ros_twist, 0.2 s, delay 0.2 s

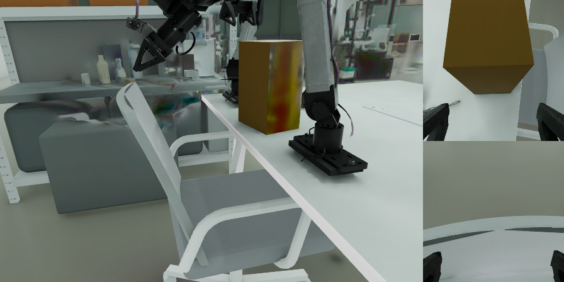R -408 -85 223, -75 2 -66, 6 100 -3, 89. L -46 136 326, 12 -71 -70, -98 -17 0, 72. Camera -401 -880 302, 21 91 -36, 97 -23 -3

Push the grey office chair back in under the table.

right_twist: {linear: {x: -0.078, y: 0.003, z: -0.044}, angular: {x: -0.02, y: 0.03, z: 0.08}}
right_gripper: {position: 0.090}
left_twist: {linear: {x: 0.000, y: 0.000, z: 0.000}, angular: {x: 0.00, y: 0.00, z: 0.00}}
left_gripper: {position: 0.072}
